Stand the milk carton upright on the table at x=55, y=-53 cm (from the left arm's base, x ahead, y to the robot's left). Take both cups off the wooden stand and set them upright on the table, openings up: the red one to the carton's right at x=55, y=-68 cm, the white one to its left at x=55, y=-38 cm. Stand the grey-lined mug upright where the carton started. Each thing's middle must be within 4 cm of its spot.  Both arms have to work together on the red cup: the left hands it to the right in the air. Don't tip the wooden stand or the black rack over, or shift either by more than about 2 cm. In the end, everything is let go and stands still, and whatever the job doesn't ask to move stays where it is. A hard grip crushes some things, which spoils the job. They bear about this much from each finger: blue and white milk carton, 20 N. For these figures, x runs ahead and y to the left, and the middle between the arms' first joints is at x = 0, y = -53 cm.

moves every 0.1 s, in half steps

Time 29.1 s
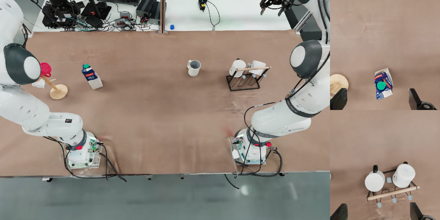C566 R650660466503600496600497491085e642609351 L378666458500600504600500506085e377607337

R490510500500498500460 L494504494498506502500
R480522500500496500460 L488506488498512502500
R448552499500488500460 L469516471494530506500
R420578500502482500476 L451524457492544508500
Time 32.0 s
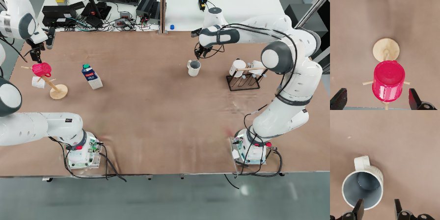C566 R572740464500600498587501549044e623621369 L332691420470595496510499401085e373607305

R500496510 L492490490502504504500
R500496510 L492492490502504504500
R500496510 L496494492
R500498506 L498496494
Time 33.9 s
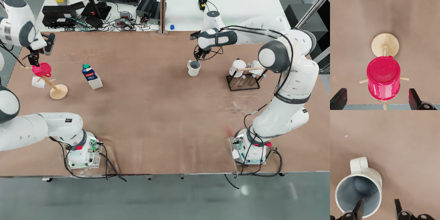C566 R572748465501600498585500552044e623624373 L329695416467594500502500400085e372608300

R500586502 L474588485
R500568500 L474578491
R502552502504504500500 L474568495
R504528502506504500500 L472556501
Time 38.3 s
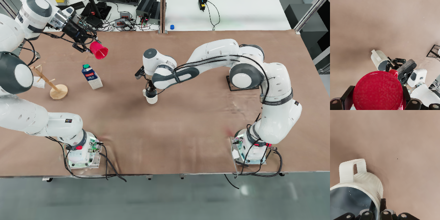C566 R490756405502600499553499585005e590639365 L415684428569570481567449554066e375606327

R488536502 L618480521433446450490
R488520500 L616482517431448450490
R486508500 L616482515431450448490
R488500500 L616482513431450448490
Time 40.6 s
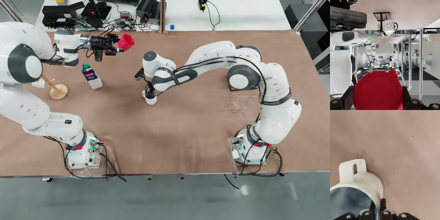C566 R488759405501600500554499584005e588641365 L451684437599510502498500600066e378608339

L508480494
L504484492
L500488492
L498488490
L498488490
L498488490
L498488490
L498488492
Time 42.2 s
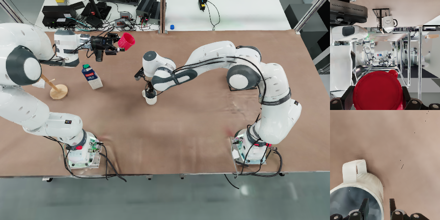C566 R488759406501600500554499584035e588641365 L452682436600508503497500600066e378607336

R502480498498500500510
R502462496
R504412500500500504500
R508368498500498506500
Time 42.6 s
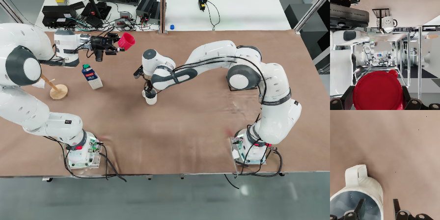C566 R486755408499600502554499584040e590639365 L452682436600509503497500600066e378607336

R512332514503488524500
R515314528507478542500
R521318544513470560500
R531332555518464570500
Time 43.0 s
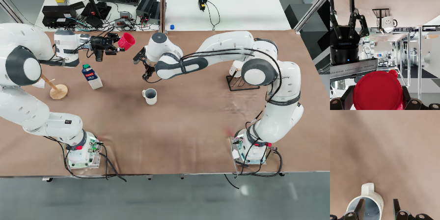C566 R480728416473596506546507589040e600628363 L452682436600509503497500600066e378607336

R539344559522464577540
R537358555522464575540
R539404533519474550540
R529412531521476546532
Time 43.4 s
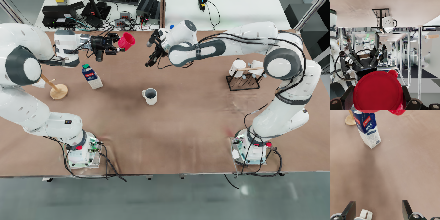C566 R482706427438578508527512595072e616620364 L452682436600509503497500600066e378607336

R520438512515482534519
R507418522517476546507
R506440518513482536500
R493420534515476550500
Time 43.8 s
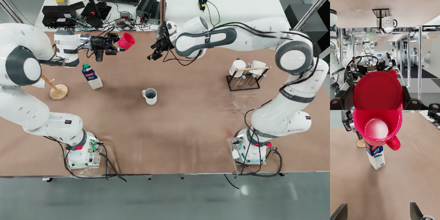C566 R483693432423563508516508598085e627621370 L452682436600509503497500600066e378607336

R483402548517472562500
R449404537514472566500
R421410530510474566500
R416440516507480554500
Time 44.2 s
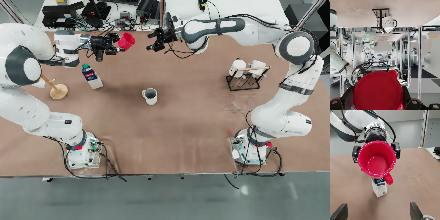C566 R478680439408540502503502600085e636633385 L452682436600509503497500600066e378607336

R416464498505484540500
R438480487505488524500
R460482479506492514500
R478478480506496508500
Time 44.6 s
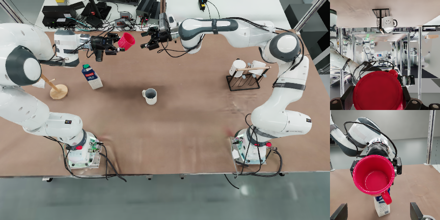C566 R471680441404529498499502600085e634646395 L452682436600509503497500600066e378607336

R491478478506496504500
R495480478506496502500
R495486478506496502500
R497488478506496502500
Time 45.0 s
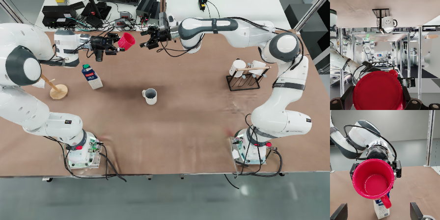C566 R470678441404528498499502600085e634646395 L452682436600509503497500600066e378607336

R497490476506496502500
R497490476506496502500
R497490476506496502500
R497490476506496502500
R495490476506496502500
R497492478504496502500
R498498482
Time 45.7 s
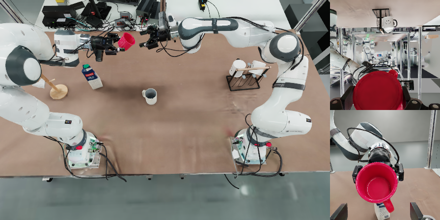C566 R469676440404527498498501600085e634646395 L452682436600509503497500600066e378607336

R500502486
R502504488
R502504488
R502504490
R502502492
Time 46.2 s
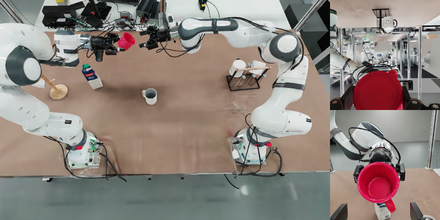C566 R469677439404527498497500600085e634646395 L452682436600509503497500600066e378607336

R502502492
R502502492
R502500494
R504500498
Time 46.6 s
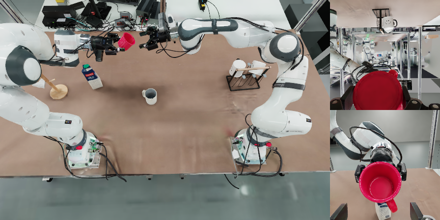C566 R469677438404527497497500600085e633646395 L452682436600509503497500600066e378607336

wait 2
R494486500500496498500
R482474500500494498500
R456476499500492498500
R432484500502494496500
R422498500502496496500
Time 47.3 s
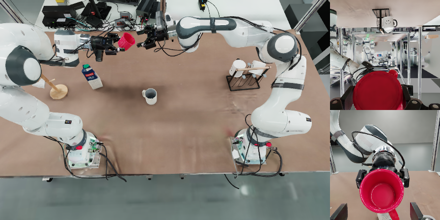C566 R464675438404526495494499600085e630647394 L452682436600509503497500600066e378607336

R420508500
R430508502
R440504507
R462500511
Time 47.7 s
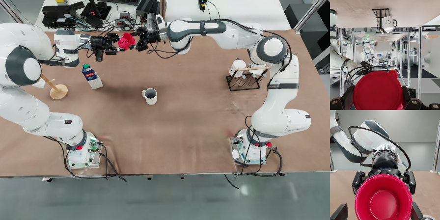C566 R455677436404527495494497600085e620648393 L452682436600509503497500600066e378607336

R478496511
R488494510496498498460
R494492510496498498460
R494492508496498498460
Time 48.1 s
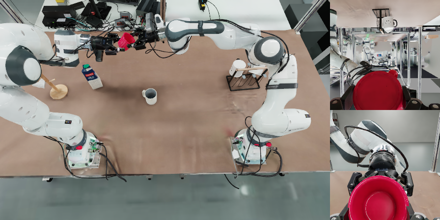C566 R454677438404527496495497600070e618649393 L452682436600509503497500600066e378607336

R492492500496498498460
R492494500496498498460
R492494500496498498460
R492494500
R492492500
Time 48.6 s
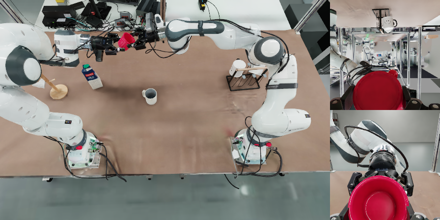C566 R454677438404527496495497600070e618649393 L452682436600509503497500600066e378607336

R492494500
R492494498
R492494498
R492494498
R492494498
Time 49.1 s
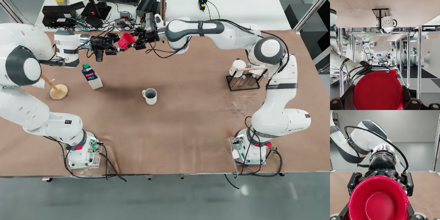C566 R454677438404527495495497600070e618649393 L452682436600509503497500600066e378607336

R492494498
R492494498
R494494498
R494494496
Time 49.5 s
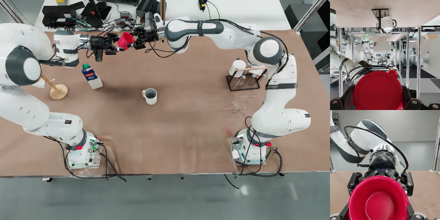C566 R453677438404528495494498600070e618649393 L451682437600509504496500600066e378607336

R496494496 L504500498
R496494496 L504500496
R496494496 L504500496
R496494496 L504500496
R498494496 L504500496
R498494494 L504500496502502500520
R498494494 L502500496502502500520
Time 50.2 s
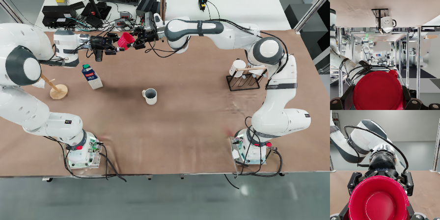C566 R453677438404528494494498600070e617649393 L451682437600509504496500600068e378607336

R498494494 L502500496502502500520
R498494496 L500500498500502502515
R518490504 L476500499
R536488509 L454498501
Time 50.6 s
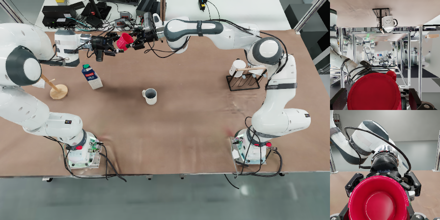C566 R452677437404528493493500600070e618649393 L452681436600508503497499600085e378607336

R574492514500504496490 L404496494
R606498514500506492490 L356492487500500506500
R638540519498512480490 L321490466504498514500
R658580520497520470490 L307486448505496522500
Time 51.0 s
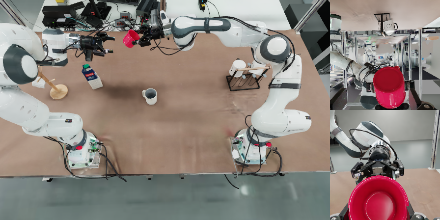C566 R463677442404529496496502600070e626646393 L434681434599512502498498600085e375607334

R668616520497526460490 L310484426507494528500
R668634520497532456490 L318484410507494532500
R669644524497534452490 L324486398507492534500
R671644530497536450490 L328488394507492534500
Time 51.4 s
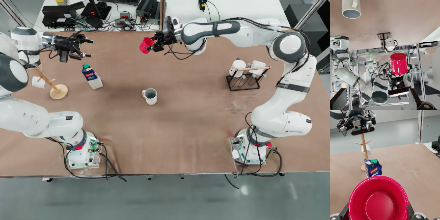C566 R483694446411545504508507599070e636638390 L406680424596529504498490600085e372606321

R673640534497536450490 L328488394507492534500
R675634538497538450490 L328490396507492534500
R677630538499538450490 L330492400507492534500
R679626540499538452490 L330494402509492534500
